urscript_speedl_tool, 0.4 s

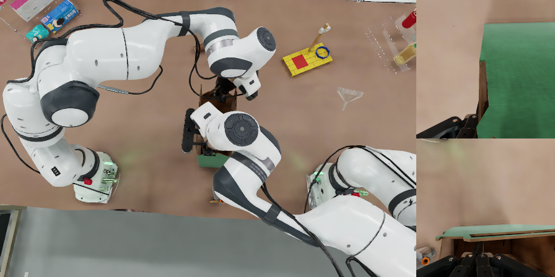R -3 804 226, -21 95 23, 8 -21 97, 0. L 31 859 411, -35 94 0, -6 -2 -100, 4. Camera 1114, 1 96 26, 100 -1 0

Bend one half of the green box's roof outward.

speedl(in_tool([0.050, -0.011, 0.047, 0.00, 0.29, 0.06]), a=5) # right
rq_move(255) # right
speedl(in_tool([0.000, 0.000, 0.000, 0.00, 0.00, 0.00]), a=5) # left
rq_move(254) # left
